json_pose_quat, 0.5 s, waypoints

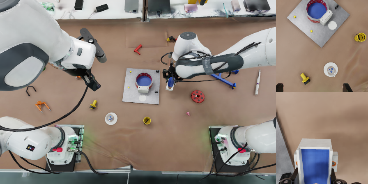R 346 -170 97, -21 4 -98, -29 -96 3, 44. L 220 220 436, 7 -9 -99, -81 -58 -1, 85. Camera -10 28 930, 33 2 -94, 0 -100 -3
{"right": {"position": [0.346, -0.170, 0.097], "rotation": [0.003, -0.984, 0.145, 0.108], "gripper": 0.044}, "left": {"position": [0.220, 0.220, 0.436], "rotation": [0.024, 0.887, -0.457, 0.054], "gripper": 0.085}}

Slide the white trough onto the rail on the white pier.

{"right": {"position": [0.296, -0.088, 0.096], "rotation": [0.009, -0.991, 0.048, 0.126], "gripper": 0.005}}
